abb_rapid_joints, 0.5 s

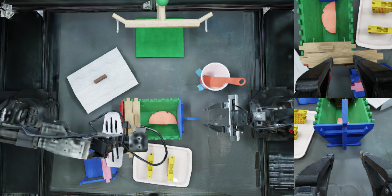R joints 8 -27 83 14 -32 -8, -12 -189 95, -1 90 -43, 100 1 0, 44. L joints -12 -6 18 8 54 -18, -60 75 177, 3 -40 -92, -100 -3 -2, 33. Camera 5 0 900, 7 2 -100, -1 -100 -2
T_ROB_R: MoveAbsJ [8.2,-26.8,82.5,14.2,-31.7,-8.0], vmax, fine, tool0;
T_ROB_R: g_MoveTo 43.6;
T_ROB_L: MoveAbsJ [-12.3,-6.0,17.8,8.2,54.1,-18.2], vmax, fine, tool0;
T_ROB_L: g_MoveTo 33.3;

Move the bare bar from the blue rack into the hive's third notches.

T_ROB_R: g_MoveTo 44.4;
T_ROB_L: MoveAbsJ [-5.8,-2.4,16.0,4.7,49.3,-10.1], vmax, fine, tool0;
T_ROB_L: g_MoveTo 0.0;
